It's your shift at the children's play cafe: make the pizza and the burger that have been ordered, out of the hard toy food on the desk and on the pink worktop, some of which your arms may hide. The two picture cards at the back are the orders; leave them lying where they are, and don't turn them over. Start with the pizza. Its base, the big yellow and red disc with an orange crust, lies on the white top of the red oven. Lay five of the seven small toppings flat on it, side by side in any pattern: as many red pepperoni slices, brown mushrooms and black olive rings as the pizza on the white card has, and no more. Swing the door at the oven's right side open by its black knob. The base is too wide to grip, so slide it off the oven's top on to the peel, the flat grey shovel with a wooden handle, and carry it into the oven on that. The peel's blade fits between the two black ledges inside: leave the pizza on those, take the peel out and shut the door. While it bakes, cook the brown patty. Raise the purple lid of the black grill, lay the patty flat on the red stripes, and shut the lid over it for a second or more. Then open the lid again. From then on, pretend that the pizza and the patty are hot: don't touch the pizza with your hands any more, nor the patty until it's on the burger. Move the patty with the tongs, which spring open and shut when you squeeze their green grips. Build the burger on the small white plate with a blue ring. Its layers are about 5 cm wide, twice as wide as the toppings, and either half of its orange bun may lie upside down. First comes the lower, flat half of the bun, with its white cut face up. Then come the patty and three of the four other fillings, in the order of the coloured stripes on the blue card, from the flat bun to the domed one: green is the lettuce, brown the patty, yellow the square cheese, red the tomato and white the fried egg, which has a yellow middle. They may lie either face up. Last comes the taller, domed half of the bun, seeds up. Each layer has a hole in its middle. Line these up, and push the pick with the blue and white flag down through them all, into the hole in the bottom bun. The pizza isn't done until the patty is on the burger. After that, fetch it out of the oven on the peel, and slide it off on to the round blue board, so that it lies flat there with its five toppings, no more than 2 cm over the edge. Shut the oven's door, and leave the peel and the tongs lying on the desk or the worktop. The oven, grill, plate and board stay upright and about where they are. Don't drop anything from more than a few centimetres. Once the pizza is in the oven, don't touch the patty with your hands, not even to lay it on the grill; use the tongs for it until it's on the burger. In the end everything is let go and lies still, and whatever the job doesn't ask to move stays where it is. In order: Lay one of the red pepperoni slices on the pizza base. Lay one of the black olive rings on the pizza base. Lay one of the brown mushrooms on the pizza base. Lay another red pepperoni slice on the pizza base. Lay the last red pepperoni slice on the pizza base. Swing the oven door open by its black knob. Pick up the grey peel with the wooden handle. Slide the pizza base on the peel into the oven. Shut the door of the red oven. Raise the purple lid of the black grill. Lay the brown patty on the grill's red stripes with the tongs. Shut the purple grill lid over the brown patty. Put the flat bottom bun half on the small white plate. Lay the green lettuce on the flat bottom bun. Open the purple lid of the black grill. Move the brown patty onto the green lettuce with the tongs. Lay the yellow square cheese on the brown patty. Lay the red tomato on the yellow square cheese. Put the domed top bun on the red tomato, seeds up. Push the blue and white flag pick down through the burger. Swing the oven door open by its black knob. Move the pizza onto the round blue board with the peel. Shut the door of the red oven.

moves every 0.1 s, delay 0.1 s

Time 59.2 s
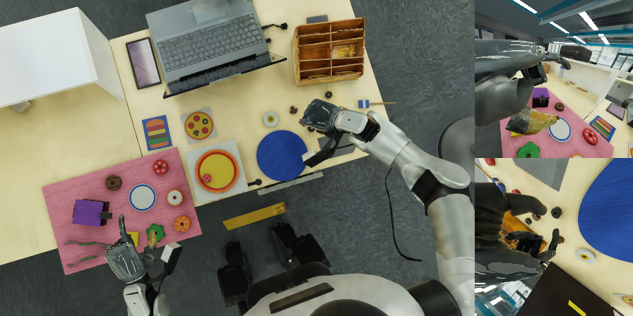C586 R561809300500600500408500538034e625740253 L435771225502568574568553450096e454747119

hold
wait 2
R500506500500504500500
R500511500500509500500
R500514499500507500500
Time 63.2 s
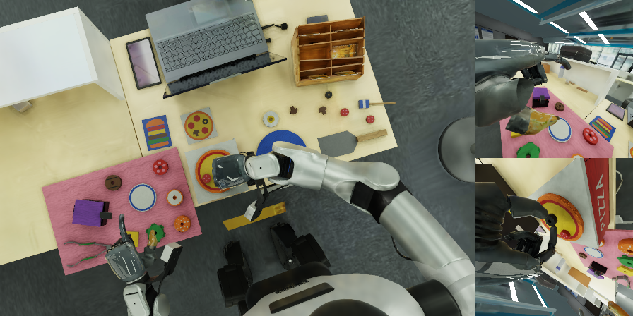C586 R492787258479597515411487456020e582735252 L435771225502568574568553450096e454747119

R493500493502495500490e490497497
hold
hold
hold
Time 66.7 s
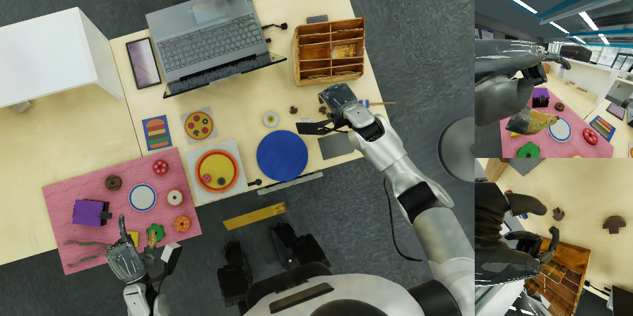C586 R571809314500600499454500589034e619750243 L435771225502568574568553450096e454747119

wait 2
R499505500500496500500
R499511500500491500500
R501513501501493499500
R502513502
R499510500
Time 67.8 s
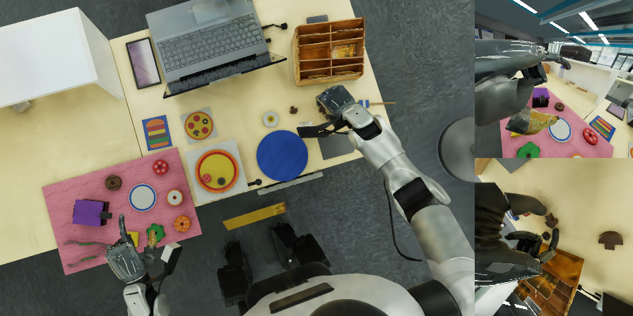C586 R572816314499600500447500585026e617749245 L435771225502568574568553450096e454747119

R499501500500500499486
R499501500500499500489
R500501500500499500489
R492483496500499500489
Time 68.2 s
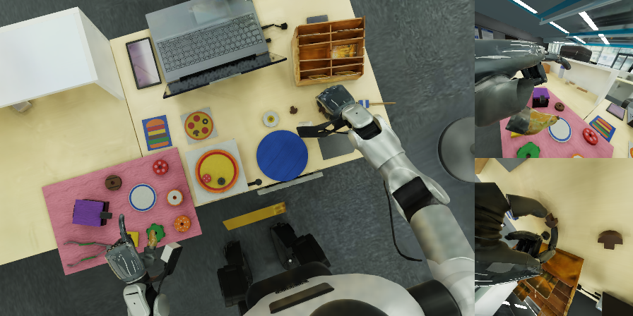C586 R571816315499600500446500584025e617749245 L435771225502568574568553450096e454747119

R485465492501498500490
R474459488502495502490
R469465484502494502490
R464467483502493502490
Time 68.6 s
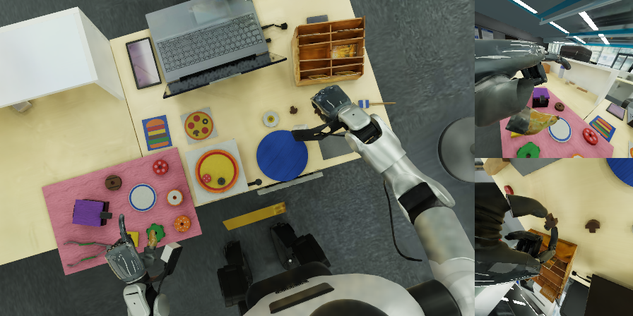C586 R562802310499600501442498582025e619750243 L435771225502568574568553450096e454747119

R462467482502493503490
R462466482502493503490
R462465482502494503490
R462465482502494503490
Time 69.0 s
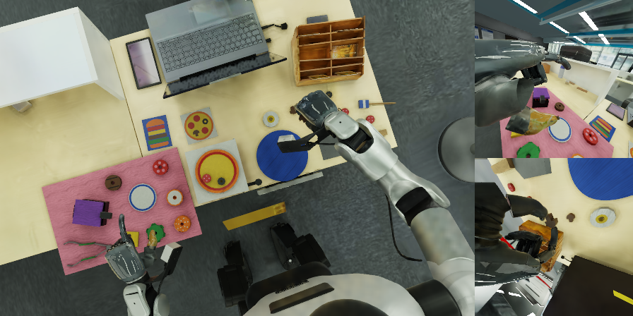C586 R548789302496600503435495576025e616751243 L435771225502568574568553450096e454747119

R462465482502493503490
R462465483502493503490
R462464483502493503490
R476478490502496502490
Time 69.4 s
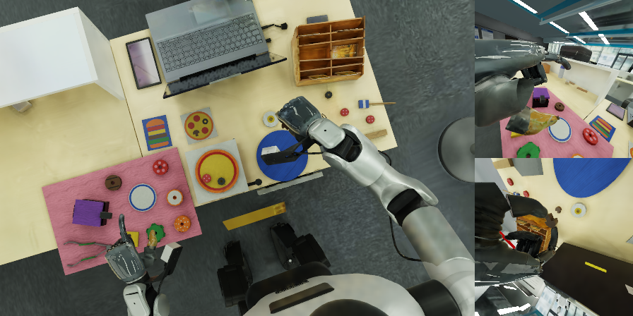C586 R533776295493600504429492570025e609751243 L435771225502568574568553450096e454747119

R491491497
hold
hold
hold
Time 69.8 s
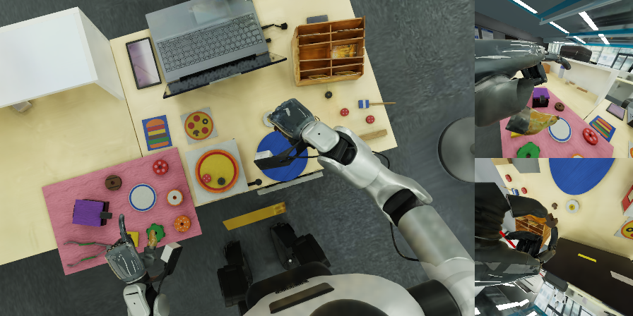C586 R531773294491599505428490569025e605750244 L435771225502568574568553450096e454747119

R494501498499499501490e497499501
R478505490498496502490e490497502
R458510479497491504490e480495504
R443513470497488505490e472492505
R437516464497487505490e466489505
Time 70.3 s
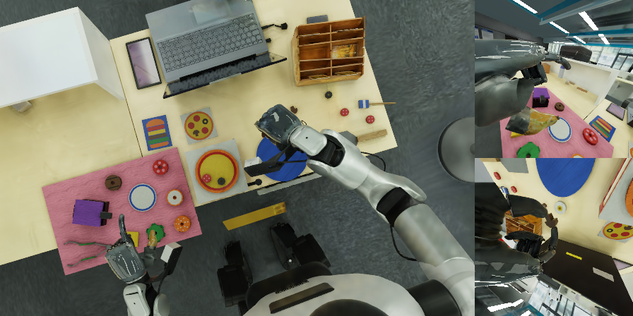C586 R516778286486599501422489562025e599748245 L435771225502568574568553450096e454747119

R436516461498487504490e462485505
R441516463501487503490e461482504
R448514469504489503490e461481502
R458512478506491502490e464480501
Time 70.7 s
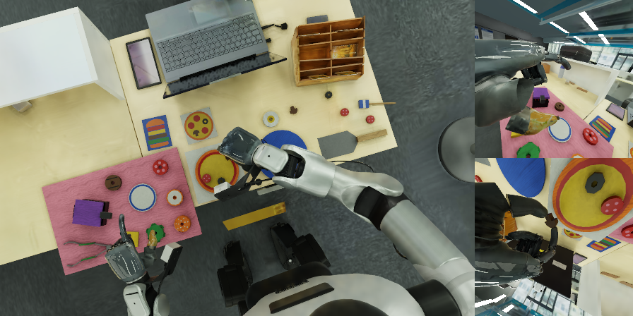C586 R492785271480598498413484547024e585742246 L435771225502568574568553450096e454747119

R467508488508493501490e468480499
R475504497509495501490e473482499
R482501501508497501490e480486498
R490499503506498501490e489491499
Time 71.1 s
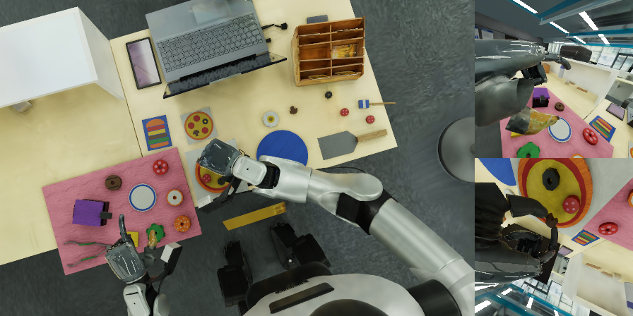C586 R481787268478597507411477539024e574736245 L435771225502568574568553450096e454747119

R496499501e496496500
hold
hold
hold
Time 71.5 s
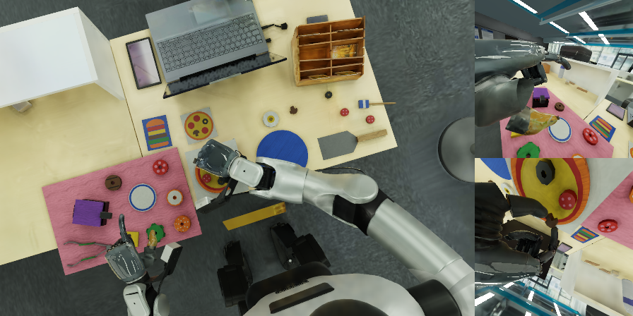C586 R480787268478597509410476537024e572734245 L435771225502568574568553450096e454747119

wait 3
R500506500
R500512500
R500510499499500499514
R500503499
R500499499500500500515e501507494
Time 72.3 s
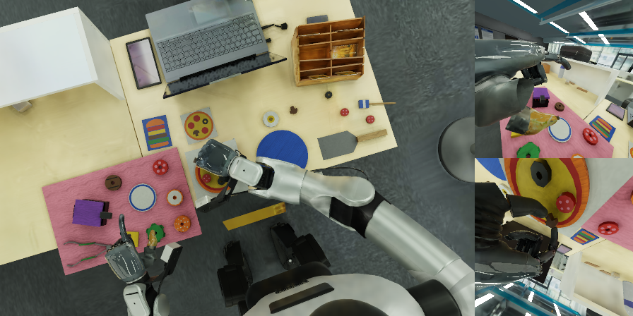C586 R480790269478597509410476537028e571735243 L435771225502568574568553450096e454747119

R500498500500500500509e502508493
R506488500497502500505
R511474503498502499500
R520471510499504498500
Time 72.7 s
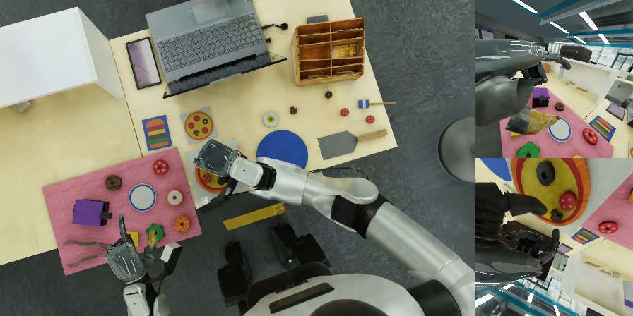C586 R482785269480598508410478539033e575737244 L435771225502568574568553450096e454747119

R525474512499506498500
R517486508499504499500
R506495503
R501500500
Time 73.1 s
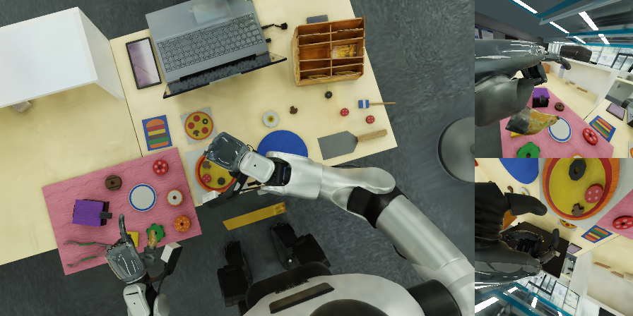C586 R488778272482598508412480543033e582738249 L435771225502568574568553450096e454747119

hold
hold
R506504506e504502501
R522515520498503499500e515506503
R545530537495506498500e530511505
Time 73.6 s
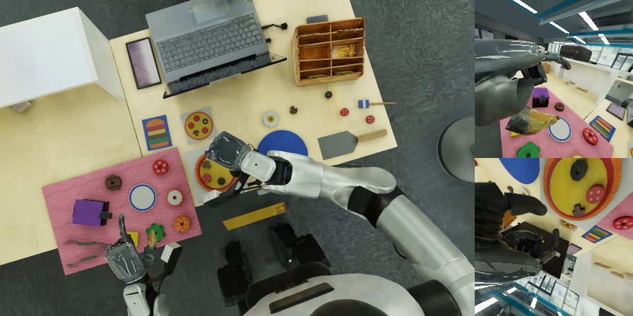C586 R491780275482598507412481544034e586739250 L435771225502568574568553450096e454747119

R571543551494509497500e544514505
R593549558494511496500e556515503
R612550557495512494500e562513499
R625546552496512493500e566508496
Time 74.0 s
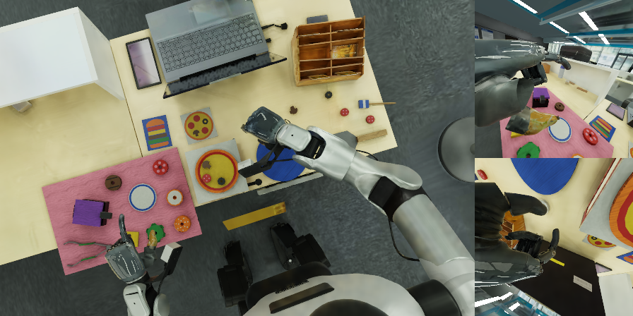C586 R526797297487599501418489557034e605743251 L435771225502568574568553450096e454747119

R630538542497510493500e565503493
R627527532499508492500e561498491
R612517522500507492500e552494491
R587509513500505494500e539493492
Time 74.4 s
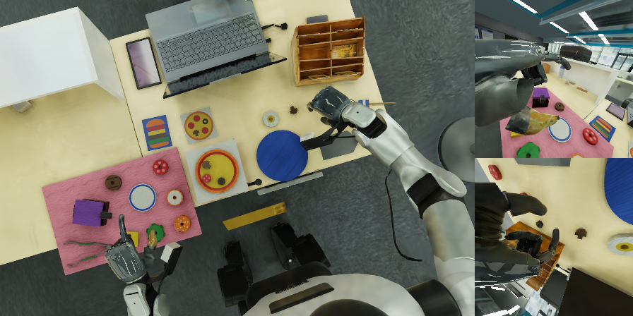C586 R575808311496600500425497566034e627744249 L435771225502568574568553450096e454747119

R553504506500502496500e523495495
R522501502e509498498
R505500500
hold
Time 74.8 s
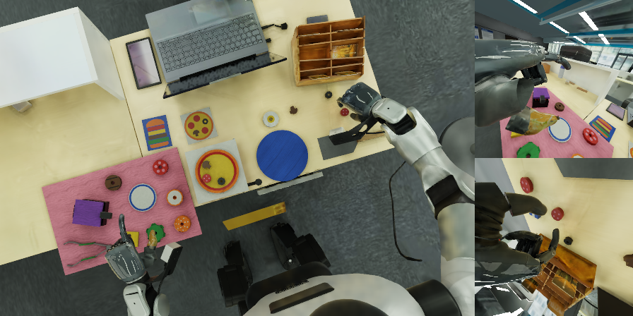C586 R588809313500600500426500568034e634742247 L435771225502568574568553450096e454747119

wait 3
R500506500500496500500
R500511500500491500500
R499513500500494500500
R499512501500498500500
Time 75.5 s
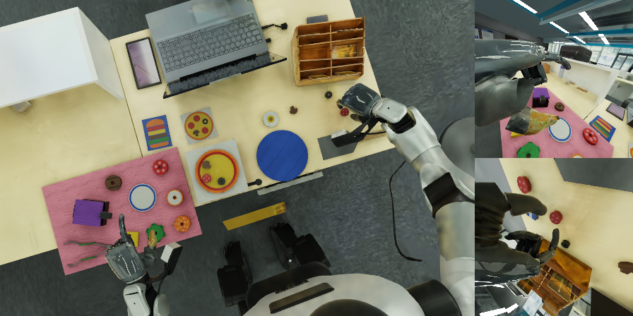C586 R589813313500600500421500562034e632742249 L435771225502568574568553450096e454747119

R499510500
R498507500
R498504501500500500487
R498502500500499500487
